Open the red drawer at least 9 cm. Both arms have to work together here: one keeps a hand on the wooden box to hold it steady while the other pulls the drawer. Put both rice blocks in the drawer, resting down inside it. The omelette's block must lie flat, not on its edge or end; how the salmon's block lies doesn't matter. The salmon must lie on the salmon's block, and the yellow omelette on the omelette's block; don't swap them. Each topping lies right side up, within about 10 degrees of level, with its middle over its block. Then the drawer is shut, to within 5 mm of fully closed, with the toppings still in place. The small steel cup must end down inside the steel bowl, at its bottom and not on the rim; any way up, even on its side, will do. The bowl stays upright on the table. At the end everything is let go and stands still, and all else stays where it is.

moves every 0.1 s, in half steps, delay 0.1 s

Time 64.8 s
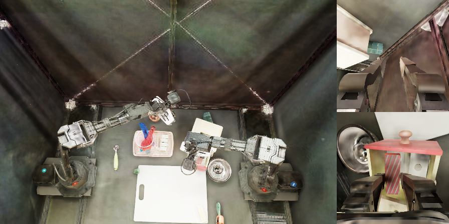C563 R546792330532594487587465466025 L510770384553578533449499586020

R522554505
R522550505
R516536507
R512522506
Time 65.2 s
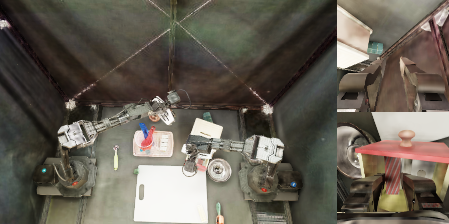C563 R548799330532594487587465466025 L510770384553578533449499586020

R510514506
R510512506
R508512506
R507508505
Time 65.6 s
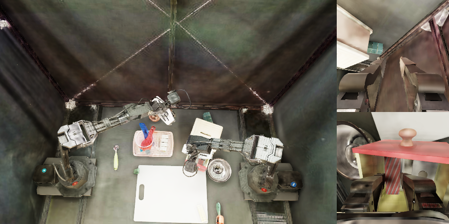C563 R549801330533594487587465466025 L510770384553578533449499586020

R503504503
hold
hold
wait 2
R500500500500500500514
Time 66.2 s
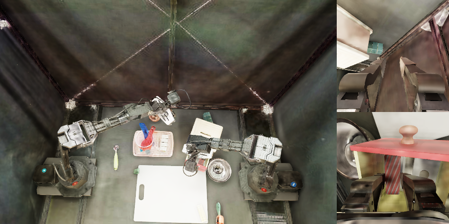C563 R550801331534593486587464466025 L510770384553578533449499586020

R500500500500500500510
R500500500500500500507
hold
hold
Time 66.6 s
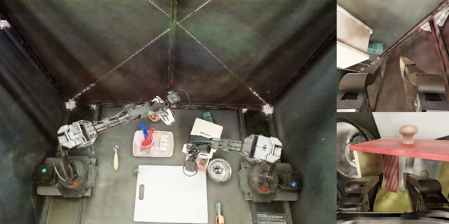C563 R550801331534593487587464466034 L510770384553578533449499586020

hold
R494484501
R490468502
R479434505
R468406503
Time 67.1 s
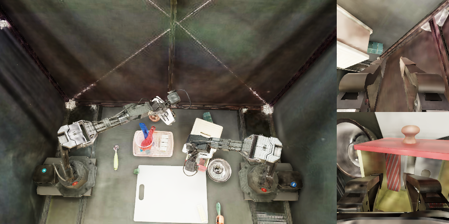C563 R550798331536592486586461467034 L510770384553578533449499586020

R470378496
R475362487
R480368457502494508500
R486380427503488512500
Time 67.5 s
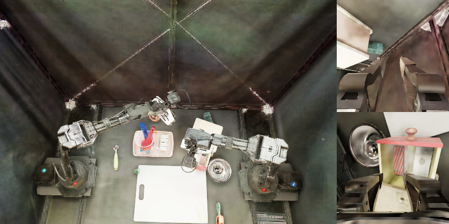C563 R547781330536592486586461467034 L510770384553578533449499586020

R491442393502476518500
R491498375501466524500
R495546366501462524506
R497564367499462525506
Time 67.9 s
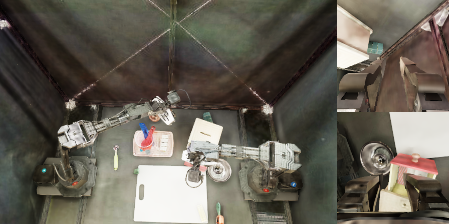C563 R545774313529595492593470480035 L510770384553578533449499586020

R498570371499464525505
R500570373499464525500
R500570371499464525500
R500572371499464525500
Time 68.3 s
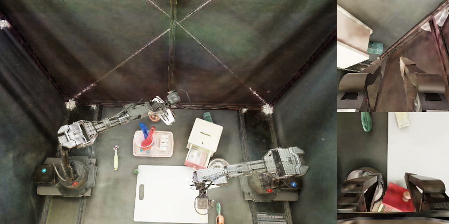C563 R545789289515599498599485506041 L510770384553578533449499586020

R499574377501466522500
R501578385500468520500
R502568416501478514500
R501556440500486508500
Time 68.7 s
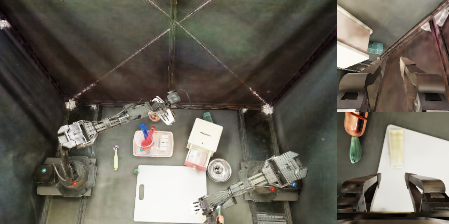C563 R545800271504600500597496524041 L510770384553578533449499586020

R500534471501494504500
R499516486
R500504492
R500502492
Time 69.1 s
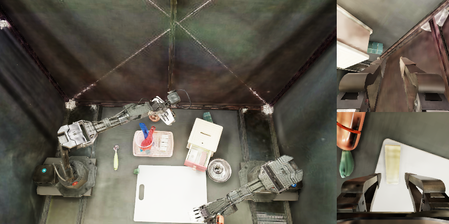C563 R545805267501600500596499529041 L510770384553578533449499586020

R500502492
R500500492
R501500494
hold
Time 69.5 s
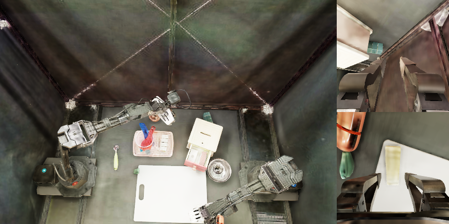C563 R545805266501600500596499528041 L510770384553578533449499586020

hold
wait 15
R498512502498500500507
R499524504498500500507
R502534508500500500505
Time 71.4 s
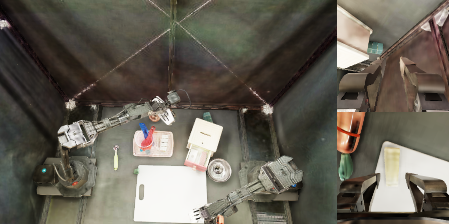C563 R545806265501600500596499528045 L510770384553578533449499586020

R500536510
R502524510
R502514510
R502506510
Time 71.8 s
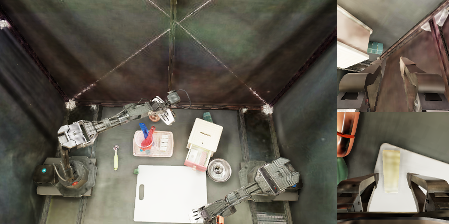C563 R545811265500600499596500528048 L510770384553578533449499586020

R502504510
R502504508
R502504508
R502502508
R499502506
hold
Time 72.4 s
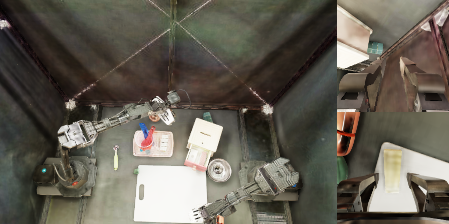C563 R545811266501600499596500529048 L510770384553578533449499586020

R501502504
hold
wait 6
R500502502500502498465
R500500502500502500465
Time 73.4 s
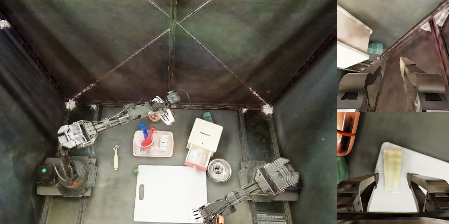C563 R545811266501600499596500528036 L510770384553578533449499586020

R500500500500500500478
R502502500502500498488
R502500500500500500488
R503502497500500500488
R502478500
R502454500
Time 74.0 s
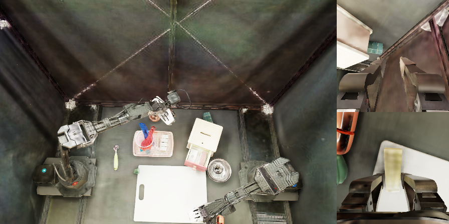C563 R545811267501600499596499528027 L510770384553578533449499586020

R500414508500504502490
R491378514497506507490
R484382555495520515490
R482400592495532522490
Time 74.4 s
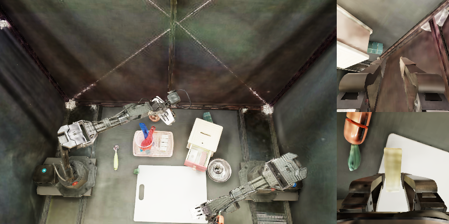C563 R546799270501600500597499526027 L510770384553578533449499586020

R480424623495540526490
R485440635495542526490
R485448635495540526490
R487452634495540526490
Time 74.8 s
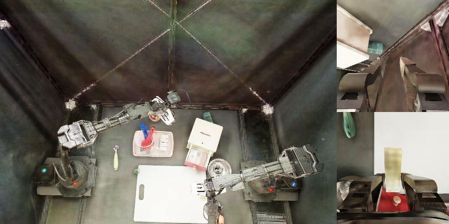C563 R543785295485599500599515499027 L510770384553578533449499586020

R487454634495542526490
R485456633496542528490
R484478631495540526490
R485500624495536524490
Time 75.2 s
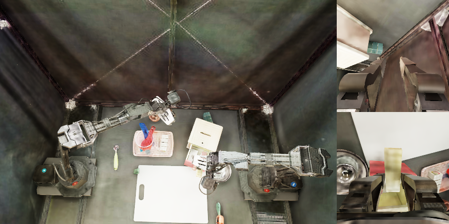C563 R541779317473596503594527477027 L510770384553578533449499586020

R488524585497524515490
R490540545498512509490
R490530510497502505490
R492514500
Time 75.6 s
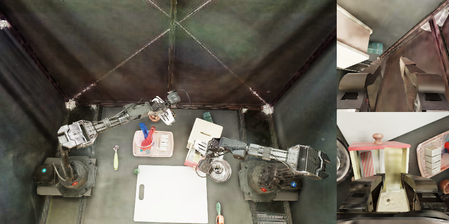C563 R540784332466594506587534465027 L510770384553578533449499586020

R493502497
R493498495
R495498495
R495498497
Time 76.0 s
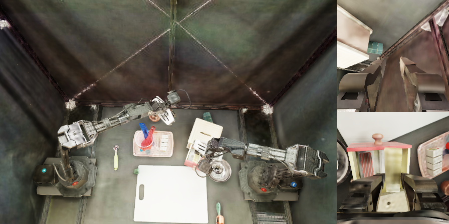C563 R540785332465594505587534465027 L510770384553578533449499586020

R496498499
R496498499
hold
R496496499
R498496498
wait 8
R501506504
R504516507
R505514513
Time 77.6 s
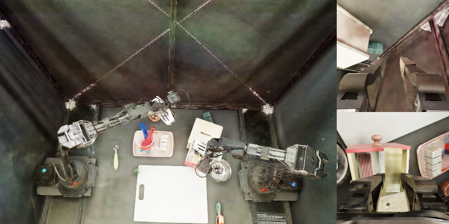C563 R539785332464593505587535465027 L510770384553578533449499586020

R512516516
R515514519
R517514519
R513512513
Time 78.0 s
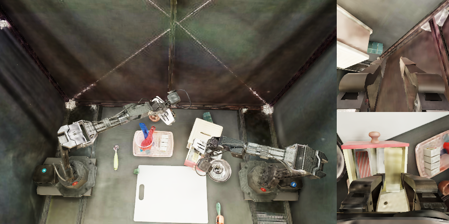C563 R539785334464593505587536466027 L510770384553578533449499586020

R512512508
R511510504
R511510504
R511510504
R509510504
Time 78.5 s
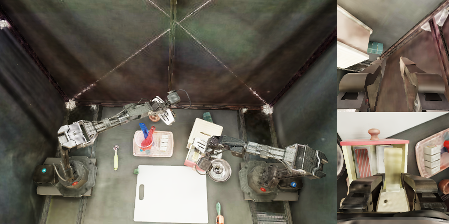C563 R540785335463593505587536465027 L510770384553578533449499586020

R509510502
R506508501
R506506501
R502502502
